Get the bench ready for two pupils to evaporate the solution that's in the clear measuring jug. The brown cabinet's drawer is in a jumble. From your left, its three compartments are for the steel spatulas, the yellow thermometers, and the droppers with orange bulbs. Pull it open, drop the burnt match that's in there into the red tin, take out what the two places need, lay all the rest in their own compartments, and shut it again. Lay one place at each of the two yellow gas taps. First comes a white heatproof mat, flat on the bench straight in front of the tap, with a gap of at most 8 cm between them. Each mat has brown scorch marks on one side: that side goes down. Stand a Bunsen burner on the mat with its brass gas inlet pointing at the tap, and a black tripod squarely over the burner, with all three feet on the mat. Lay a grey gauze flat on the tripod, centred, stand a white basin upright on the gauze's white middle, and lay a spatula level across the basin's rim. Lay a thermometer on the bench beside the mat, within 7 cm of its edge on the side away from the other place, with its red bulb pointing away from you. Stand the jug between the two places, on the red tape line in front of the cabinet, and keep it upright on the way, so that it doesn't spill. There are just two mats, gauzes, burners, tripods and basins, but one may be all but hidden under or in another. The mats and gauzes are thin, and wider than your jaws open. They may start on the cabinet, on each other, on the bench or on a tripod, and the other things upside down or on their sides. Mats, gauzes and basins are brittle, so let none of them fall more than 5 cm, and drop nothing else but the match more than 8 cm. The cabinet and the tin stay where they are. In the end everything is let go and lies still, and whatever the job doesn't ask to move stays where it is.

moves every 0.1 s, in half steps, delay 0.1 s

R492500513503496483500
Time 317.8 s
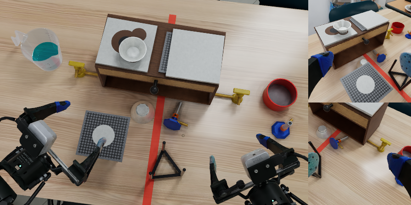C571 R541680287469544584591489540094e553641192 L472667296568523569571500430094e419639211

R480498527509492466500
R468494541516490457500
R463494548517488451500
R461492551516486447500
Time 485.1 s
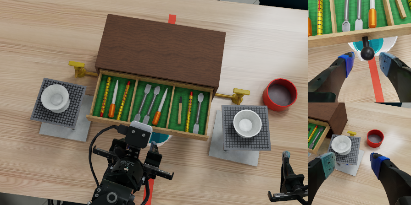C571 R567664281491551586599500510047e549638187 L497699293523571567595500467035e443659223

L496472486500502500508
L488444476498500500508
L494428499494496499523
L504426524492496499519e539514518
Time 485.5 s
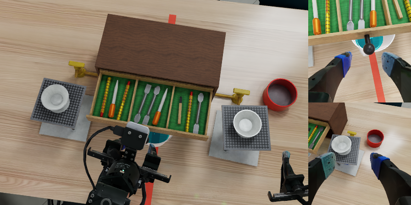C571 R567664281491551586599500510047e549638187 L494692290521575563595501469052e444659223

L506420542496494499528e552520536
L500424542494492501520
L502432538494494501523
L503438534496496499515
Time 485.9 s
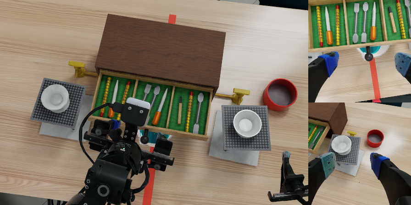C571 R567664281491551586599500510047e549638187 L495678297517579559596500472086e452661230

L501464520500498500507
L502486512
L502500502
hold
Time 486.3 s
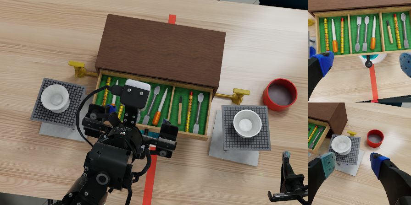C571 R567664281491551586599500510047e549638187 L495673300517578560596500473093e456662235

L508510515496502501482
L515522530492504501482
L514528540492504503472
L514528540493504505481e495498557
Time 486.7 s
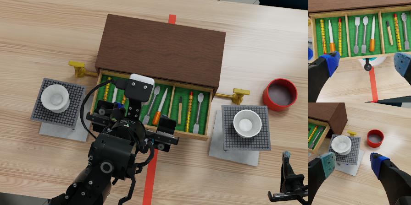C571 R567664281491551586599500510047e549638187 L497677304517581556596499472066e457662240

L516528540490504504472e490496564
L511528543493504507480
L514532540491504505472
L515534542490504504481
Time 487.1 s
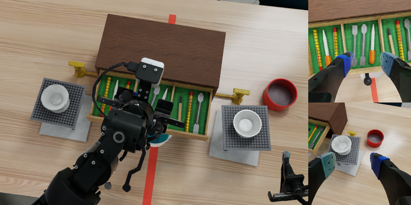C571 R567664281491551586599500510047e549638187 L500683312517585550595500469030e457662250

L511542531494504503484e486492541
L505552517496502503492e476494528
L495538507497500507500
L498514500
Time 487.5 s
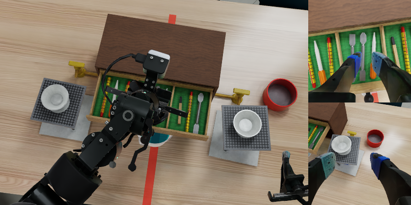C571 R567664281491551586599500510047e549638187 L502691316516587547595500468014e457660255

hold
hold
hold
L501522504
L501544504
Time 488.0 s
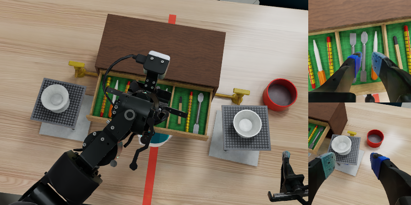C571 R567664281491551586599500510047e549638187 L502691317517586548595500467014e457660255

L500550500
L499546496
L499534494e484500502
L501526492e483500505
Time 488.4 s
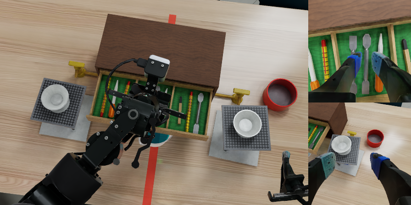C571 R567664281491551586599500510047e549638187 L503699317517586547595499468014e456661254

L495516497
L495510497
L497504496500502500486
L497504496500502500486
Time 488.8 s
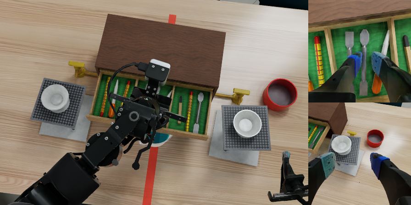C571 R567664281491551586599500510047e549638187 L502701317516586548595500467006e455661255

L500502498500500500495
L500502498500500500495
L500500498500502500495
L500478500
L500458500
L503446504
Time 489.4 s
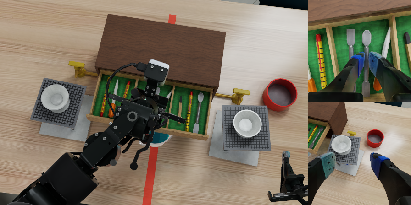C571 R567664281491551586599500510047e549638187 L502698315517587546594500466006e454660255

L503444508
L501466506
L501486506
L498496502
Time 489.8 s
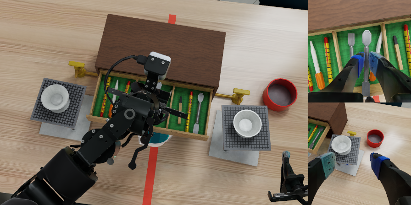C571 R567664281491551586599500510047e549638187 L503692316518587547594499466006e454660257

hold
hold
L500496502
hold
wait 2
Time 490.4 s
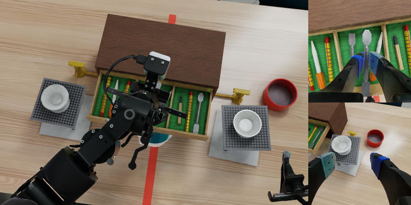C571 R567664281491551586599500510047e549638187 L502691316517586547594500466006e451660257

hold
L460498502494502501495
L419496502490504502495
L378492511492506503495
L365490507492510501495
L358488508498512500495
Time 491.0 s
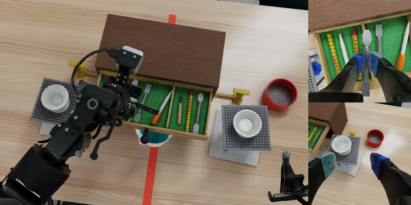C571 R567664281491551586599500510047e549638187 L482690317519589540592498460006e439657255

L358488508504514499495
L361490507510518498495e395446460
L363490507512520498495e402438456
L412506504506512501495
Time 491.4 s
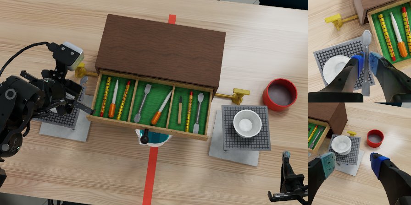C571 R567664281491551586599500510047e549638187 L454687319527587542585500447006e421650249

L462524500
L495530495
L497532496
L499526496
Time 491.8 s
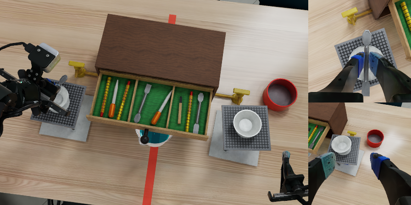C571 R567664281491551586599500510047e549638187 L449691320526586543585501447006e416647246

L501522496
L499514496500500498514
L499510496500500498508
L497506496
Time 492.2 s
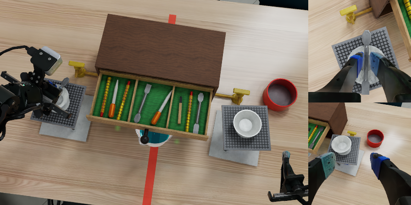C571 R567664281491551586599500510047e549638187 L449693320527586543584501446015e417648246

L498504498
L498504498
L498504498
L500504498
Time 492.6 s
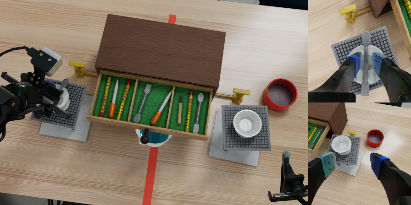C571 R567664281491551586599500510047e549638187 L449693319527586543584501446014e417648246

L500478498
L500450500
L501436504
L501442504
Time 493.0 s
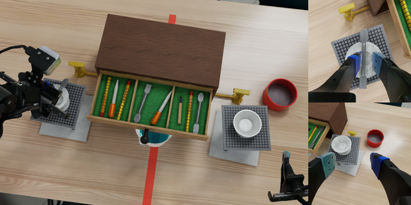C571 R567664281491551586599500510047e549638187 L449688318527587541584499446014e416647246

L501464506
L501484506
L502494502
L502494502
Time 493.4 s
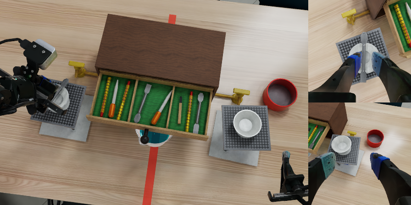C571 R567664281491551586599500510047e549638187 L449684319527587542584500446014e415646247

L502494502
L500496502
hold
hold
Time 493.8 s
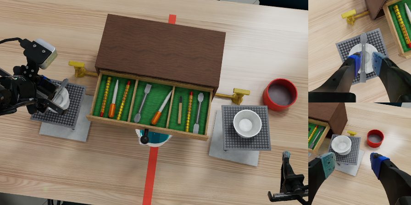C571 R567664281491551586599500510047e549639189 L449683319527586542584500446014e415645247

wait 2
R472512516492502499495
R442524533484506500495
R407526551478504501490
R394532559474506500492
R384530564476504502488
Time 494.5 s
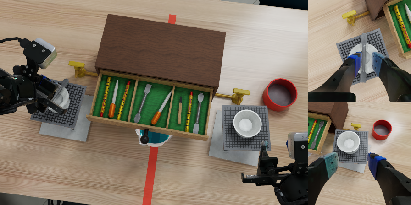C571 R554672289498566575600500502037e550645198 L449683319527586542584500446014e415645247

R382532565476504504491
R384534564474506504488
R384536562472506504492
R384536562472506504489
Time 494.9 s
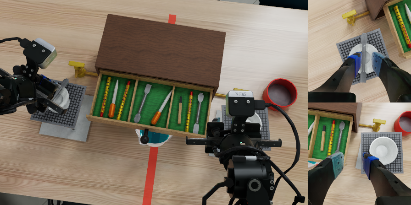C571 R532679302502579561600500496022e546657221 L449683319527586542584500446014e415645247

R388538562472508502492
R426544542482504501494
R460552518492500501500
R490538502
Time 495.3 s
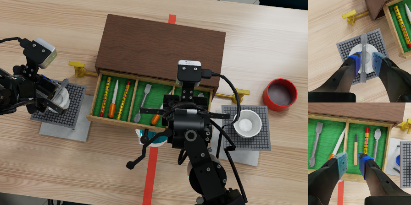C571 R517688311504586551600500492013e536660237 L449683319527586542584500446014e415645247

R493514497e503498506
R494500501e507498507
hold
R499496504
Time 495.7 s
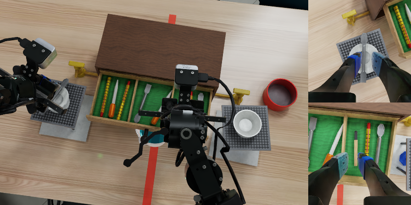C571 R516690310504587549600500492013e536660237 L449683319527586542584500446014e415645247

R498498502
hold
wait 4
R503522506
R504546512
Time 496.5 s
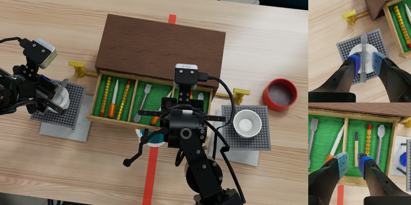C571 R516691311503586551600501492013e536660237 L449683319527586542584500446014e415645247

R505556507
R504550501
R502536498
R499526494
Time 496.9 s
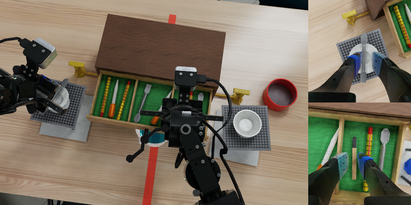C571 R517700313504586550600500492013e535660237 L449683319527586542584500446014e415645247

R497514494
R497508494
R497508492496500501488
R497508492496500501488
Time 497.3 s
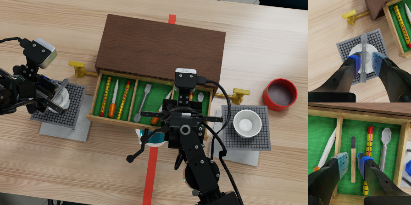C571 R517700313504586551600500492005e535660236 L449683319527586542584500446014e415645247

R499508492
R499506494
R499506494
R499484494
R499462494
R501446504
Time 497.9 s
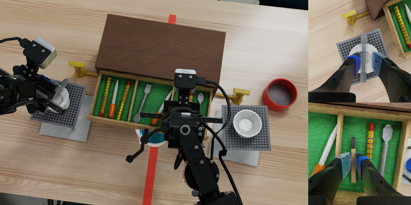C571 R516700310502589545600501492005e535660237 L449683319527586542584500446014e415645247

R504438516508500497496
R505454519510500496496
R505474517510500498496
R506486511508502499496
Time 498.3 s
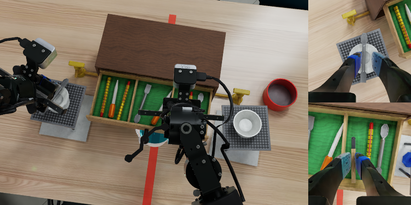C571 R516694310503589546600501493005e535660238 L449683319527586542584500446014e415645247

R506486513508502499496
R504486514508500499496
R504486512508500497496
R504490510
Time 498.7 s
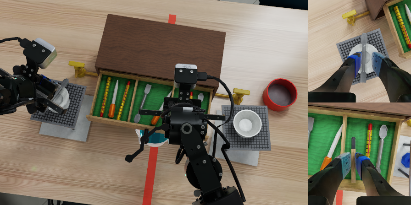C571 R517693311503588547600500492005e536660238 L449683319527586542584500446014e415645247

R501494506
R501494504
R500496502
hold
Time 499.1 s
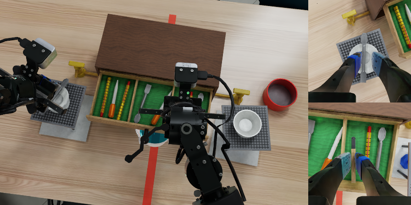C571 R517692311504587548600500492005e536660238 L449683319527586542584500446014e415645247

hold
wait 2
R533486507500506500496
R567470516500510500496
R603462527502516500496
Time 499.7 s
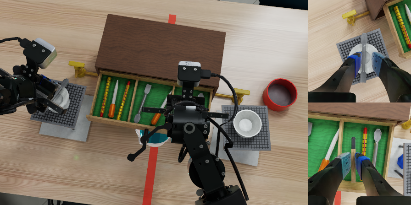C571 R523690313506587548599499489005e539659239 L449683319527586542584500446014e415645247

R618462530502518502496
R628476531500520500496
R630490530500520500496
R630510527498520500496
